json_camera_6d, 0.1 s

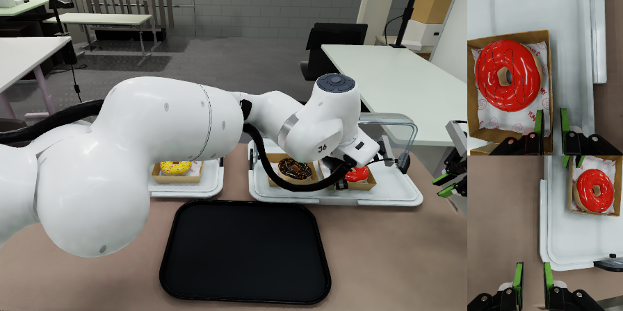R 474 71 659, -38 57 73, 3 -78 63, 23. L 280 75 793, 27 61 75, -3 78 -62, 23. Camera 546, 1 -82 -57
{"right": {"position": [0.474, 0.071, 0.659], "rotation": [-0.923, -0.259, -0.284, 0.027, -0.780, 0.625], "gripper": 0.023}, "left": {"position": [0.280, 0.075, 0.793], "rotation": [0.962, -0.144, -0.233, -0.033, 0.781, -0.623], "gripper": 0.023}}

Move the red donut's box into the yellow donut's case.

{"right": {"position": [0.474, 0.071, 0.659], "rotation": [-0.923, -0.259, -0.284, 0.027, -0.780, 0.625], "gripper": 0.023}, "left": {"position": [0.280, 0.070, 0.786], "rotation": [0.962, -0.146, -0.231, -0.031, 0.780, -0.625], "gripper": 0.023}}
